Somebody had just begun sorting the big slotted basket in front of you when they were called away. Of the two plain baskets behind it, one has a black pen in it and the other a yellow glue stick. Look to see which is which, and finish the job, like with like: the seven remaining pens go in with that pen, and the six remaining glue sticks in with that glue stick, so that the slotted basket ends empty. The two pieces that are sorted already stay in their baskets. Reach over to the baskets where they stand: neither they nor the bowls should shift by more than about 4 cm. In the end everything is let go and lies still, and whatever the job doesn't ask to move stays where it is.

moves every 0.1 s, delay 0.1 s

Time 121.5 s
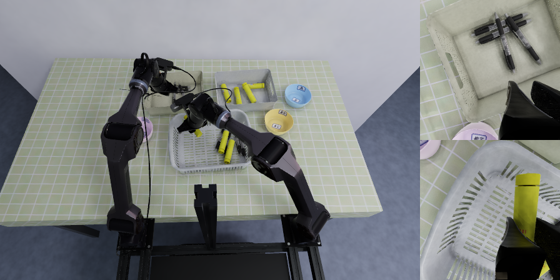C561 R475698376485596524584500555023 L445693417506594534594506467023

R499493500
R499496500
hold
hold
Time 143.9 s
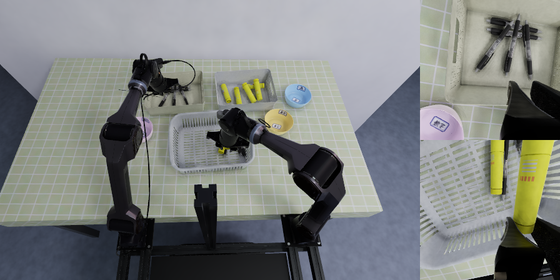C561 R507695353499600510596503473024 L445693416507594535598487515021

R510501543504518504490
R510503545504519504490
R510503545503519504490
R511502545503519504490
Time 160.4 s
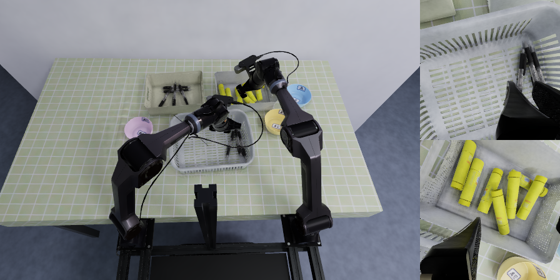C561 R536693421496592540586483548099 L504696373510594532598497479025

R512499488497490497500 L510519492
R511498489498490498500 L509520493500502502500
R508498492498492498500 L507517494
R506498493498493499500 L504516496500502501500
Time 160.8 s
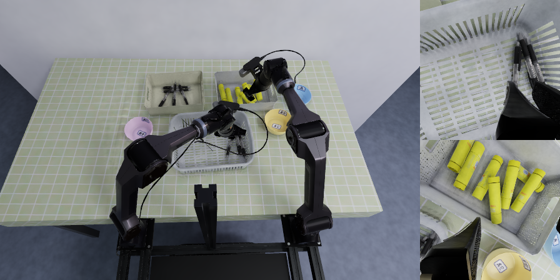C561 R541693418496593537579481558099 L507701370509594532597499476025

R505499494498494499500 L502515498
R505499492498495500500 L501515499
R505499492498495500500 L501515499
R503499493498496500500 L500513498
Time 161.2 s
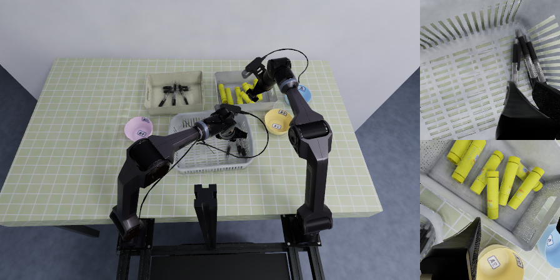C561 R544692417495593537575479563099 L509704369509594532597499475025

R502499494498497500500 L500512498
R502499494498497500500 L500512499
R501500494498498500500 L499510499
R501500495 L499508499
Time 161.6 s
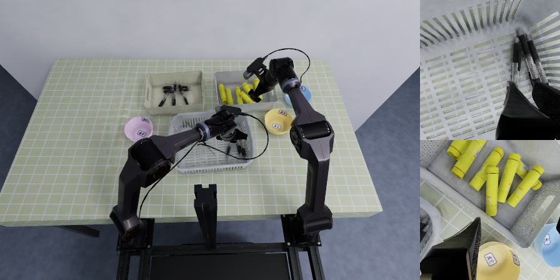C561 R545692416495593536573478565099 L509706369509594532597499475025

R499500495 L499506498
R499500495 L499506499
R499500495 L498506499
R499500496 L498506499
R499500496 L499505499
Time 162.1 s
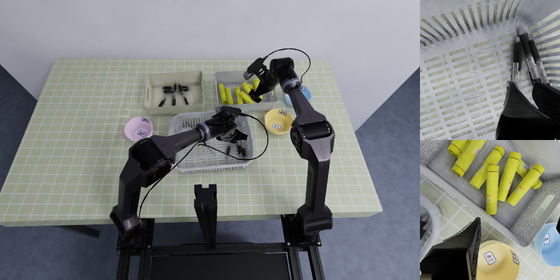C561 R545692416495593536572479566099 L509707369509594532597499475025

R499500498 L499503499
hold
hold
hold
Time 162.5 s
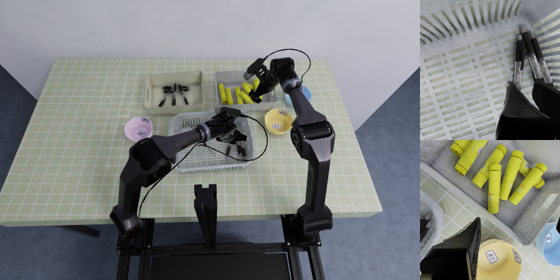C561 R545692415494594535572480566099 L509708369509594532597500475025

hold
L502504500497501499500
L504509500495501498500
L506518501490501495500
L508522503487500493500
L509522504490500493500
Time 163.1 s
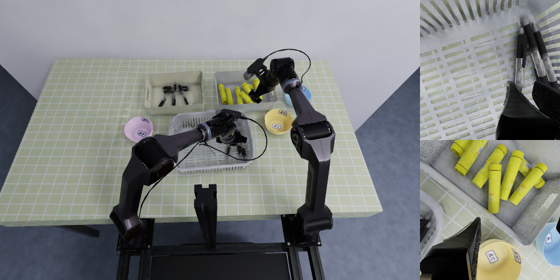C561 R545692415494594535572480566099 L509713368510596525596497474025

L508519505493500495500
L507514506497500497500
L506510506
L505506505
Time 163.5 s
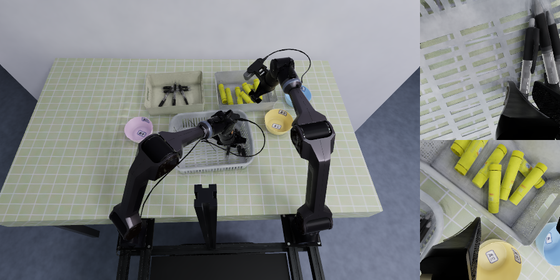C561 R545692415494594535572480566099 L510720369513598517596492475025

L504503505
L503501505
L502501504
L502500503500500498480
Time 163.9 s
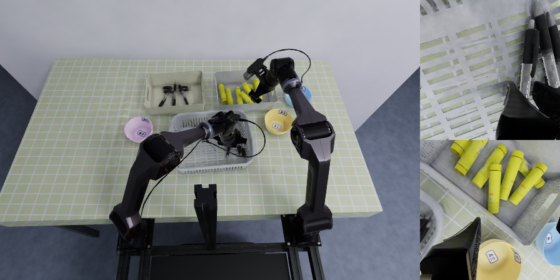C561 R545692415494594535572480566099 L511721369513598518596491474025

L501500503500500498480
L501499502499500499491
hold
L500496501
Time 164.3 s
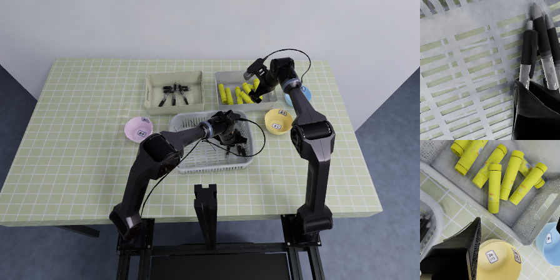C561 R545692415494594535572480566099 L512721370515597518596490474009

L499492500
L499484500
L499475500
L498465500
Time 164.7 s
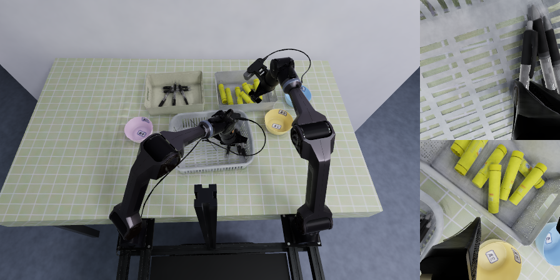C561 R545692415494594535572480566099 L512720370514598517596491474009

L498457500500500499491
L497453499
L495453499501500498491
L494456499
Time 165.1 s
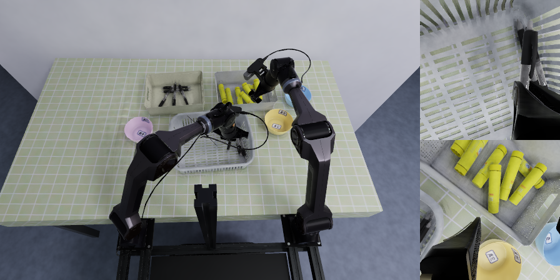C561 R545692415494594535572480566099 L512710370514597517596490474009

L494458499
L495466498
L496473498
L497482498
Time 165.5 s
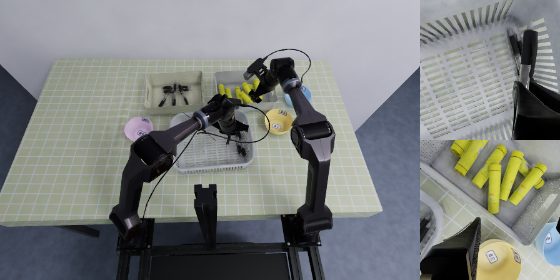C561 R545692415494594535572480566099 L511700371515597518596490474009

L497487498
L498489499
L498490499
L498490499
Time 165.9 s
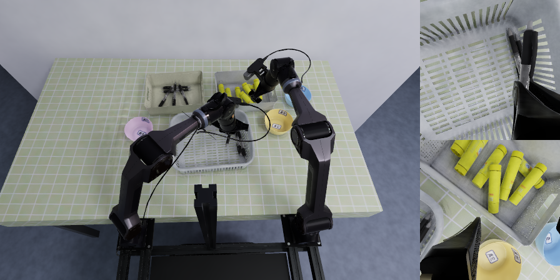C561 R545692415494594535572480566099 L511698370515597517596490474009

L498490499
L499491499
L499494500
L500498500
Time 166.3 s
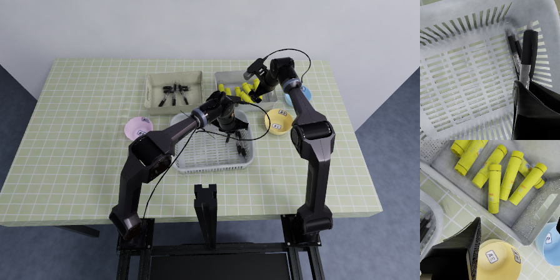C561 R545692415494594535572480566099 L510696370516597518596489474009

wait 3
R504500497 L496500505500499499491
R508500494 L493500511500498499491
R515499490498500499500 L486500521501496498491
R520498487 L480499531503495497491
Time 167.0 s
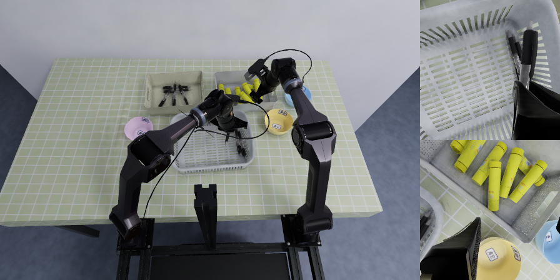C561 R546692414494594534572480566099 L509695372516597518596488475009

R520499488498500498500 L477500536503495497491
R517499488 L478500538504495496491
R511500492 L479501539504495496491
R507501493 L480504539504495496491
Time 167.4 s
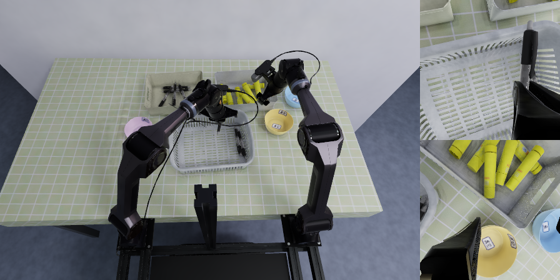C561 R552691410496595532572481566099 L501694383518596521597486481009

R504501496 L480504539503495496491
R501501498 L480504539503495496491
L479503539503495496491
L479503538503495497491
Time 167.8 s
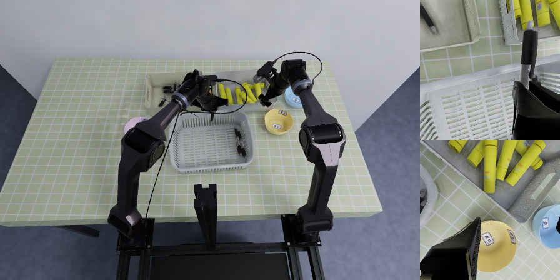C561 R554691409496595531572481567099 L494694395521594525597482487009

L478503539503495497491
L477504538503495497491
L477505536502495496491
L476505535502495496491
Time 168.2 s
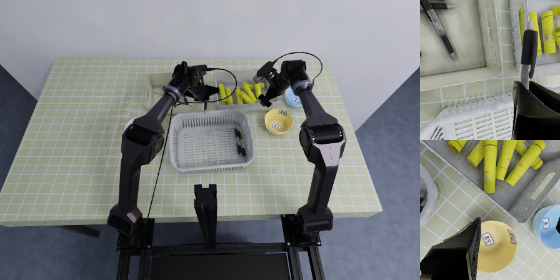C561 R554691409496595532572481567099 L486693408523592531597478492009

L477505535504495495491
L477505536505495495491
L477505537507495494491
L478504539508494494491
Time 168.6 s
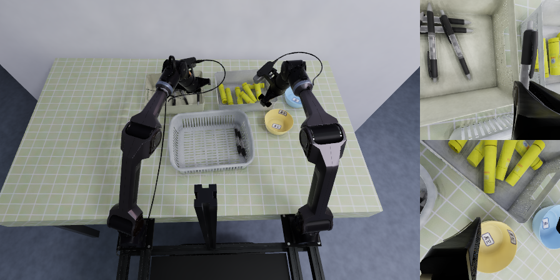C561 R554691409496595532572481566099 L478694420526590536596473497009

L479511538507494494491
L481518536506494495491
L488531525503496496491
L493540516501497497491
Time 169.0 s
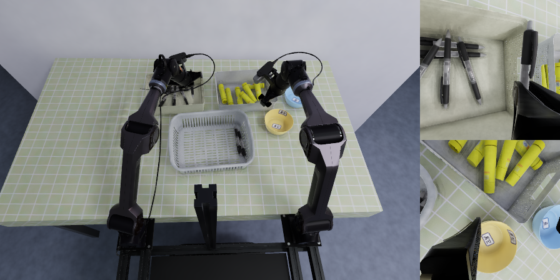C561 R554691409496595532572481566099 L472697431529585543595468501009

L498543509498498499491
L500544505495499500491
L501539502495500501491
L501532501496500501491
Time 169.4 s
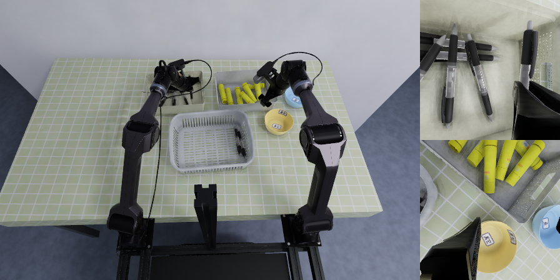C561 R554691409496595532572481566099 L470709434529586542594467504009

L501521500
L501515501
L501510502
L501509502
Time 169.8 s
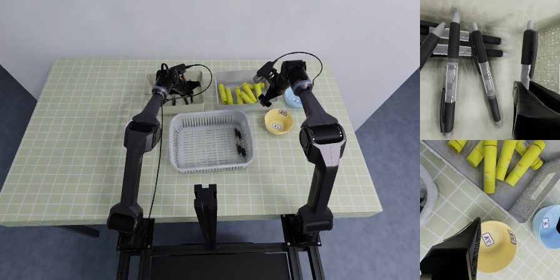C561 R554691409496595532572481566099 L470714433528588539594468505009

L501509501500499500514
L501509501500500500513
L501509501500499500510
L501508500
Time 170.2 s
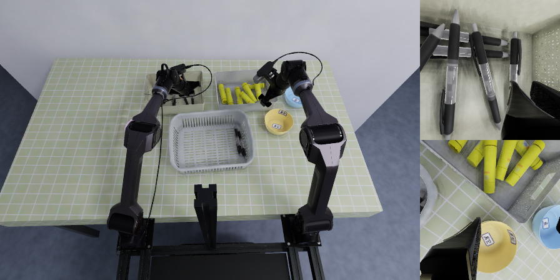C561 R554691409496595532572481566099 L470714434528587540594467505021

L501508500
L501506500
L501503500
hold
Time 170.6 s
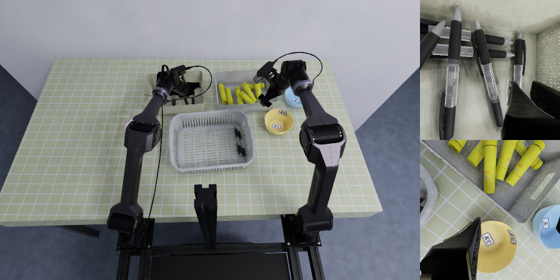C561 R554691409496595532572481566099 L469716434528587540594468505021

L501493499
L500486498
L501473494
L502460490499501500500
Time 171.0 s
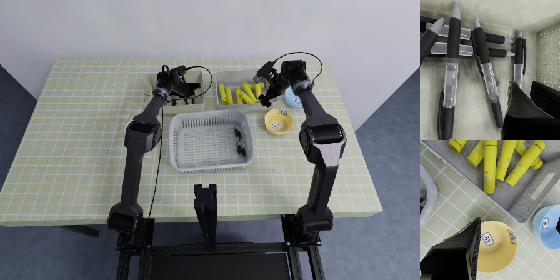C561 R554691409496595532572481566099 L470716433528588539594467506021

L507452484497501500500
L510452479496501501500
L515459473495501501500
L519466469495501502500
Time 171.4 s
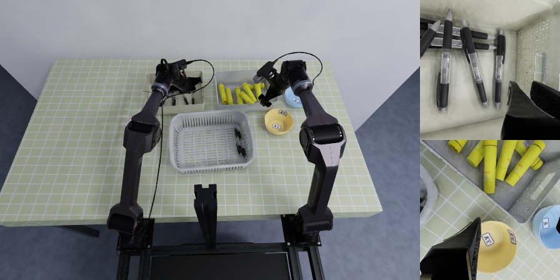C561 R554691409496595532572481566099 L473704429529589536594467506021

L522475467495501502500
L524483464494500502500
L525491464493500502500
L525494464493500502500
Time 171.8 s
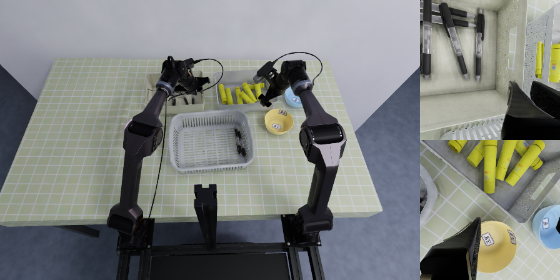C561 R554691409496595532572481566099 L481697419528591531595468507021

L525495464494500502500
L525496464494500502500
L525495465494500502500
L525495466495500502500
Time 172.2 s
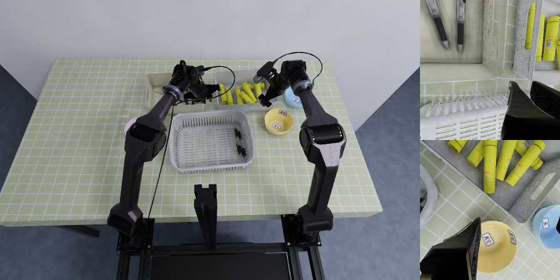C561 R554691409496595532572481566099 L491697407528593524595470509021

L525495466495500501500
L524495465495500501500
L525495465496500501500
L525496465496500501500
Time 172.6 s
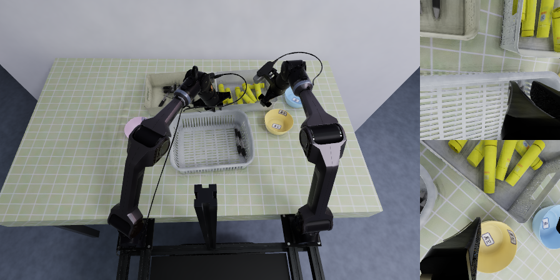C561 R554691409496595532572481566099 L500697396527594518595470510021

L525497466495500501500
L525499468495500501500
L524504469495500502500
L521507470495500502500
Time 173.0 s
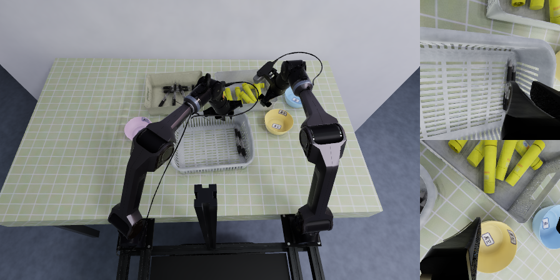C561 R554691409496595532572481566099 L510697385528595514595471511021

L513506477496500502500
L508510483496500503500
L506511489496500503500
L505513491496500503500
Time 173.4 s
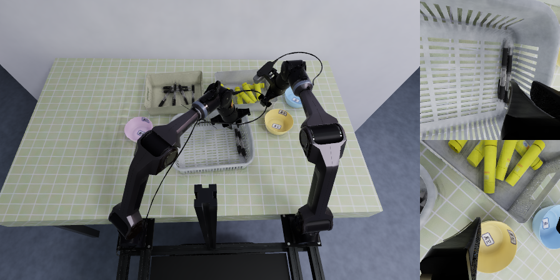C561 R554691409496595532572481566099 L516699377527596509595472512021

L503512492496500503500
L502510494497500503500
L500508496498500503500
L500508497498500503500
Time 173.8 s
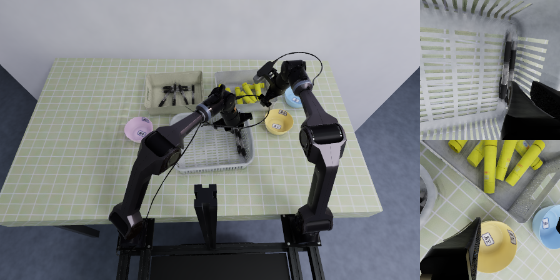C561 R554691409496595532572481566099 L517704375525597506596475513021

L500507498498500502500
L499505498
L499505499
L499505499499500502500
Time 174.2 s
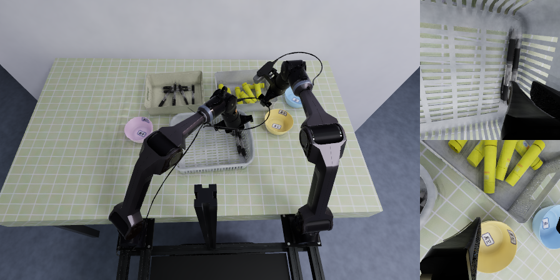C561 R554691409496595532572481566099 L518706374523597504596476513021

L499505499
L499503500
hold
L498499501
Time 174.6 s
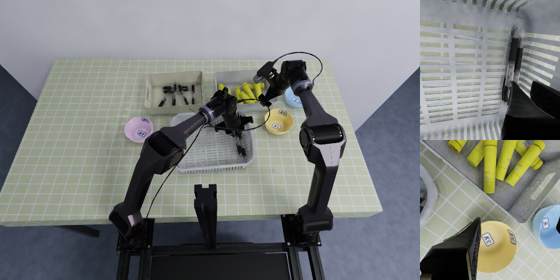C561 R554691409496595532572481566099 L518708374523597503596477514021

L499498501
L499498501
L498498500
L498499499
hold
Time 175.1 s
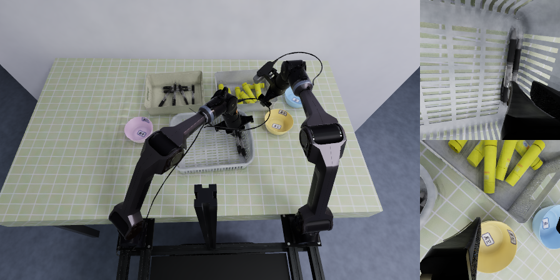C561 R554691409496595532572481566099 L518708374523597504596477514021

hold
hold
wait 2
L501505500500501499496
L501510501501501498500
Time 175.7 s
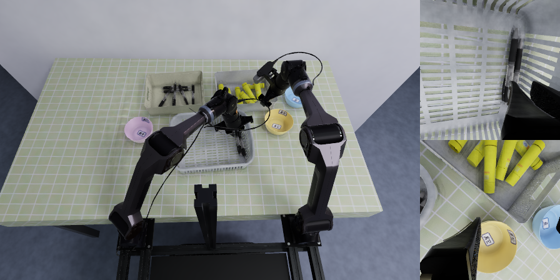C561 R554691409496595532572481566099 L518708374522597503596477514020

L501519501501501497500
L502525503501501496500
L504523504501501495500
L504521504501500496500
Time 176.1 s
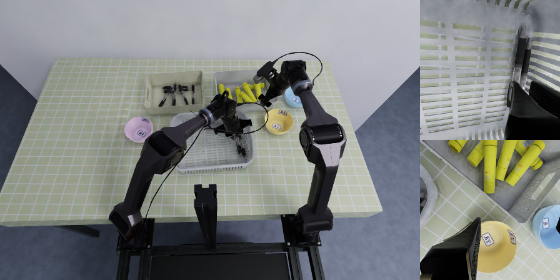C561 R554691409496595532572481566099 L518713374523597504596476512017

L502516503
L502515502
L502514501
L502512501
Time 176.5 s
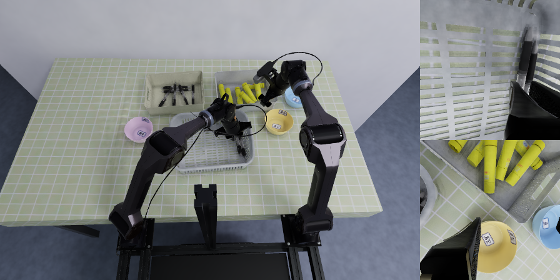C561 R554691409496595532572481566099 L518717374525597504596475512017

L501511501
L501508500
L501506500
L498504500
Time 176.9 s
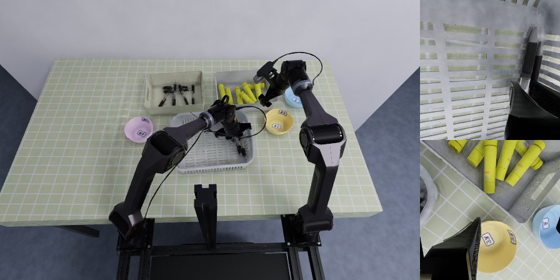C561 R554691409496595532572481566099 L518719374525597504596475512017

L496503500499500501500
L493503500499500504500
L491502500499500506500
L491501500499500507500
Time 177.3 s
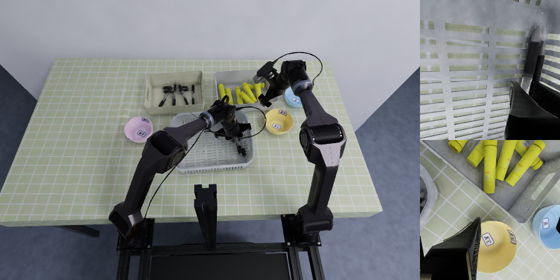C561 R554691409496595532572481566099 L518720374524597504596476512017

L492501499499499506500
L496501499499500504500
L498502499
hold
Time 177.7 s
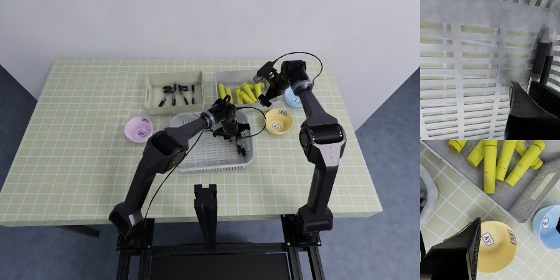C561 R554691409496595532572481566099 L515719374518598503598482512017

L500502500
L500502501
L500502500
hold
hold
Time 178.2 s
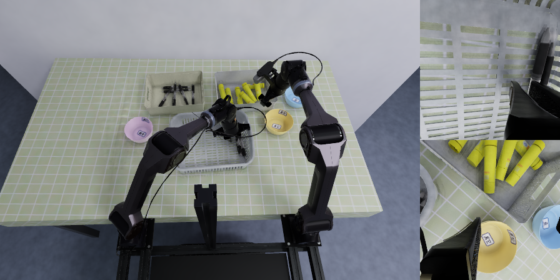C561 R554691409496595532572481566099 L515720374517598503598482512017

hold
L501498500
L502496501500500499500
L506496501501500496500
L510497501501500493500
L511499501501500493500
L511500501501500492500
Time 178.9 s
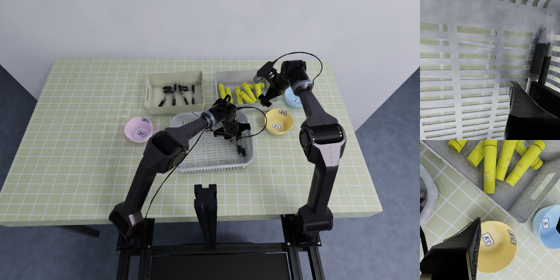C561 R554691409496595532572481566099 L517720374519598503597480512017

L507503502501499494500
L504506501501499496500
L501506501
L499507500
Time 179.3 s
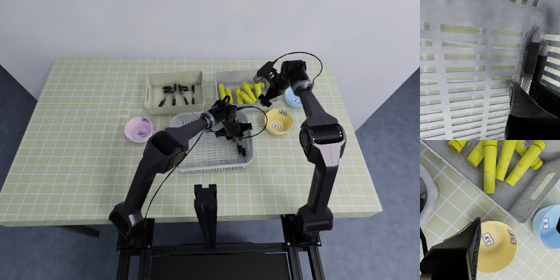C561 R554691409496595532572481566099 L519720374524597504596475512017

L498506499
L497506499
L495505498498500502500
L493504498498500503500
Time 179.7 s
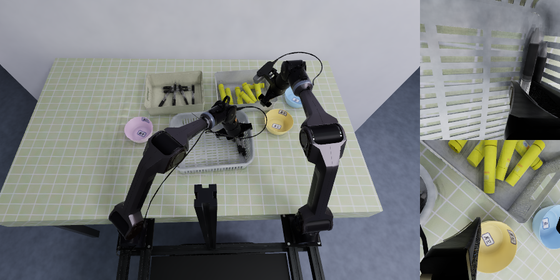C561 R554691409496595532572481566099 L520720375526597505596474512017

L490504497497499506500
L489504498497499508500
L490504498498499509500
L492504498498499508500
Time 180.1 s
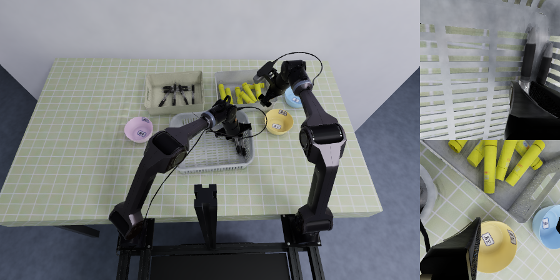C561 R554691409496595532572481566099 L517721374521598504597479512017

L496501498499500504500
L498501499
hold
hold
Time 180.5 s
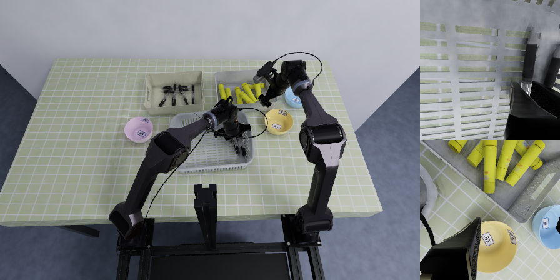C561 R554691409496595532572481566099 L516721374516599503598484512017

L499500500500500501488
L499500500500500501488
hold
hold
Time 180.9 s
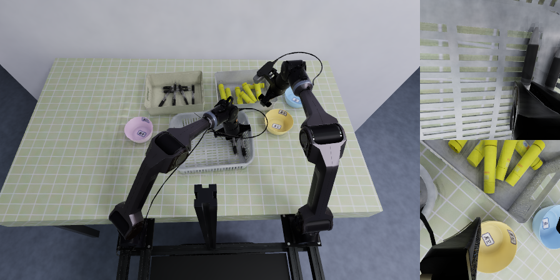C561 R554691409496595532572481566099 L516722374515599503598485512009

L501496500
L501492500
L500483500
L500475500
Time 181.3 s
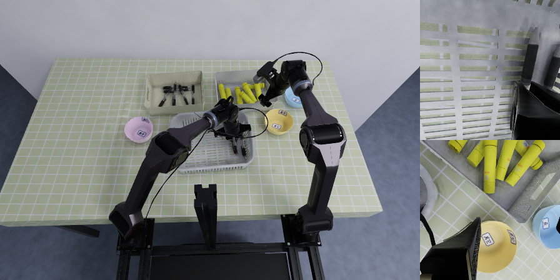C561 R554691409496595532572481566099 L516721374515599503598485512009

L499465500503499498491
L498457500506499496491
L498454500508499495491
L496456499508499496491
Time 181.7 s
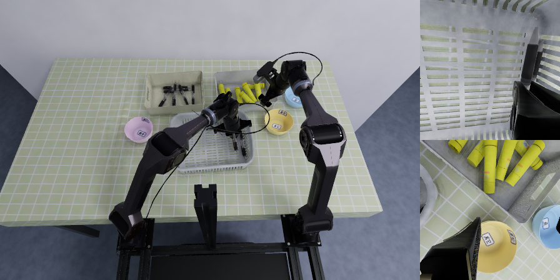C561 R554691409496595532572481566099 L516711374516599505598483512009

L495461499507499496491
L495463499507499497491
L496471498505500497491
L496478498504500498491
